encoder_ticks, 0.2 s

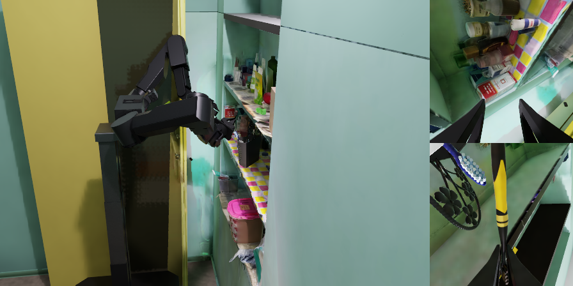R joints 64 140 -43 -121 54 1 54, 451 -68 238, 69 69 21, -70 57 43, 8. L joints -42 -160 33 135 73 44 -69, 407 203 196, 69 44 -57, -56 -17 -81, 41. Camera 128 -1757 758, 13 93 -34, 99 -14 0
2779,3642,1556,673,2666,2061,2657,8,1575,230,2418,3583,2877,2549,1262,41

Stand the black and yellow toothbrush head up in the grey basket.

2760,3707,1535,639,2661,2186,2726,0,1575,230,2418,3583,2877,2549,1262,41
